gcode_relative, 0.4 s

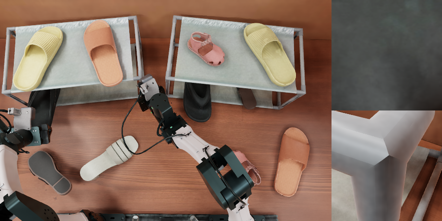R 495 97 130, 81 50 -31, 52 -85 -1, 12. L 322 477 103, 43 5 -90, 8 -100 -2, 87. Camera 152 6 969, 28 0 -96, 1 -100 0

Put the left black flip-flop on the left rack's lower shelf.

T1 G91 G1 X0.0 Y0.0 Z0.0 A0.0 B0.0 C0.0 S0.0
T2 G91 G1 X48.4 Y6.7 Z-24.0 A1.0 B-6.3 C0.0 S64.6
